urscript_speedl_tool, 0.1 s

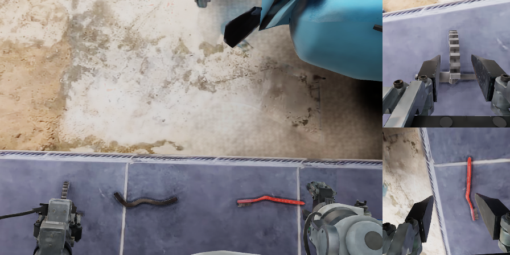R 237 1039 112, -5 94 34, -11 34 -93, 50. L -275 1098 105, -13 81 57, 98 20 -5, 35. Camera 1338, 0 97 25, 100 0 0

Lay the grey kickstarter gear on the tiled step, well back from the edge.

speedl(in_tool([0.000, 0.000, 0.000, 0.00, 0.00, 0.00]), a=5) # right
rq_move(128) # right
speedl(in_tool([0.082, 0.003, -0.111, 0.00, 0.00, 0.00]), a=5) # left
rq_move(142) # left
